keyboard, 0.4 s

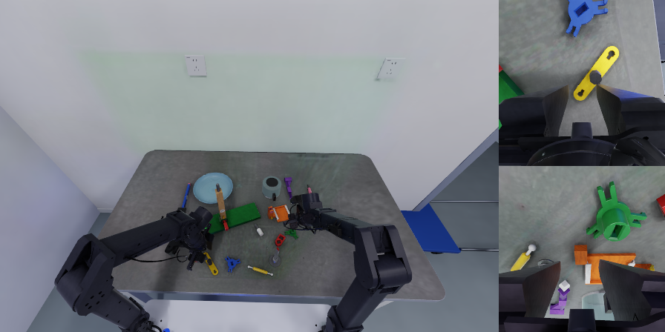R 210 805 464, -13 87 48, -97 -1 -25, 40. L -160 794 314, 19 98 1, -30 7 -95, 31. Camera 849, 0 71 70, 100 0 0

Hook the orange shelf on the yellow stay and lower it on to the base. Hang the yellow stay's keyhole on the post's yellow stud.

R> x1 L> a6 s8 k3 q4 l3
